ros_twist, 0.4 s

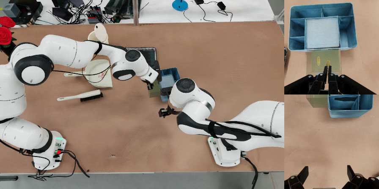R 113 -196 186, 0 -1 -100, 19 -98 1, 88. L 333 -98 127, 5 -29 -96, -99 -12 -2, 6. Camera -192 -29 1141, 41 -1 -91, -2 -100 0

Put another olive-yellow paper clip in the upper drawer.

right_twist: {linear: {x: 0.000, y: 0.000, z: 0.000}, angular: {x: 0.00, y: 0.00, z: 0.00}}
right_gripper: {position: 0.089}
left_twist: {linear: {x: -0.011, y: -0.020, z: 0.000}, angular: {x: -0.01, y: 0.02, z: 0.06}}
left_gripper: {position: 0.000}
